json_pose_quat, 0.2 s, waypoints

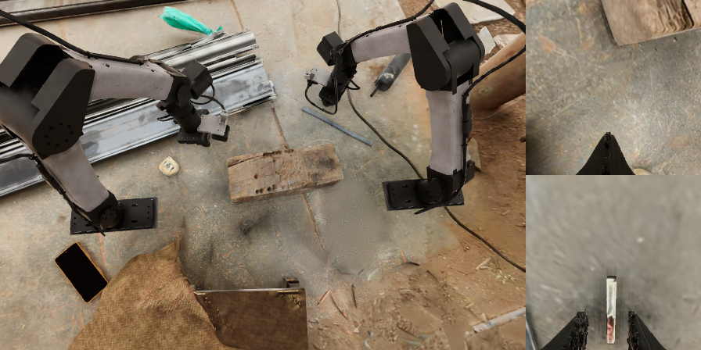R 360 -230 18, -2 -1 -100, 82 -57 -1, 27. L 192 180 108, -27 -22 -94, -95 21 23, 0. Camera -88 65 828, 24 -6 -97, -8 -100 4
{"right": {"position": [0.360, -0.230, 0.018], "rotation": [0.001, 0.887, 0.461, -0.011], "gripper": 0.027}, "left": {"position": [0.192, 0.180, 0.108], "rotation": [0.180, 0.627, -0.758, -0.001], "gripper": 0.000}}

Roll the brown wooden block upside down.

{"right": {"position": [0.344, -0.231, 0.075], "rotation": [-0.014, 0.875, 0.483, 0.009], "gripper": 0.028}, "left": {"position": [0.192, 0.181, 0.108], "rotation": [0.179, 0.627, -0.758, 0.000]}}
